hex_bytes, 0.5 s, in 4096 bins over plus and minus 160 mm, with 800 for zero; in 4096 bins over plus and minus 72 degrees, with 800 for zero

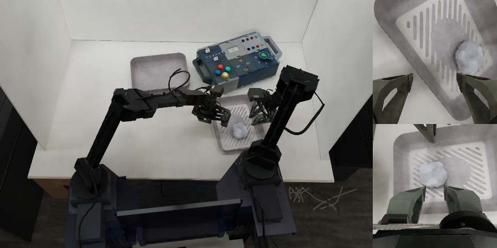R 267 1150 691, -51 85 -15, -9 12 99, 31. L 128 1172 687, 36 93 5, 86 -31 -42, 68. Camera 1233, 0 86 50, 100 0 0

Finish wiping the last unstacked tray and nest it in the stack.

6D18C178977F78BC988FC8459B08AA7C68B3BFA012
